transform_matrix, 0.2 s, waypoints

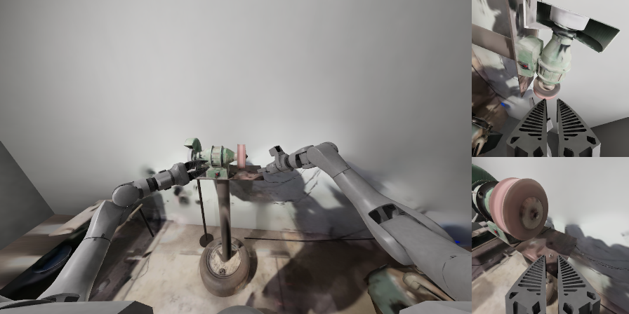R 622 -129 71, 71 39 -59, 50 -87 2, 26. L 511 182 167, 72 -69 -3, 26 23 94, 25. Base. Camera -111 23 490, 91 1 -41, 0 -100 0
right matrix: 0.502 0.500 0.705 0.622 0.308 -0.866 0.395 -0.129 0.808 0.019 -0.589 0.071; gripper: 0.026
left matrix: 0.641 0.258 0.723 0.511 0.688 0.227 -0.690 0.182 -0.342 0.939 -0.032 0.167; gripper: 0.025
base: 0.000 0.000 0.000

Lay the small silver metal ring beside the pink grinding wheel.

right matrix: 0.500 0.500 0.707 0.621 0.307 -0.866 0.396 -0.129 0.810 0.019 -0.586 0.071; gripper: 0.028
left matrix: 0.640 0.258 0.724 0.511 0.687 0.230 -0.689 0.182 -0.344 0.938 -0.031 0.167; gripper: 0.026
